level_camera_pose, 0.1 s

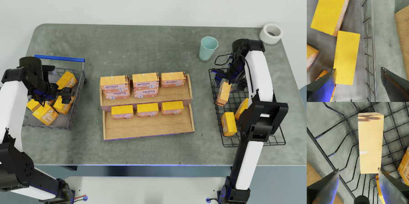R 325 772 437, -7 100 -7, 91 4 -40, 51. L -335 737 362, 12 97 23, 99 -9 -11, 61. Camera 883, 3 90 43, 100 -3 0
R581693359493600493591504460051 L416684340512597523599491489061

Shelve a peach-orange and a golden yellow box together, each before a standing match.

R584694361496600496593502463052 L414685341510596528598495481062
